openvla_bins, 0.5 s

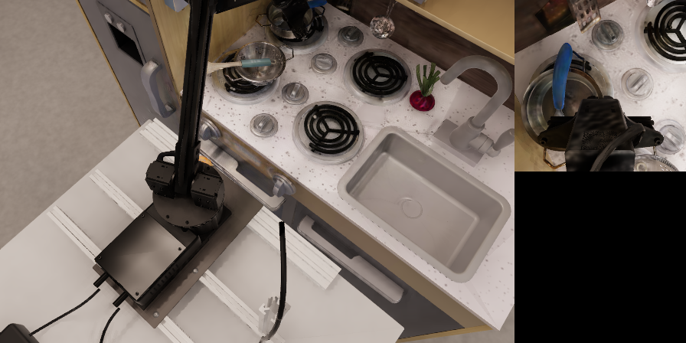R 83 -282 820, 41 26 87, 34 84 -41, 9. Camera 660, 0 -42 -91

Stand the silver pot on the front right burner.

128 129 123 127 130 123 0
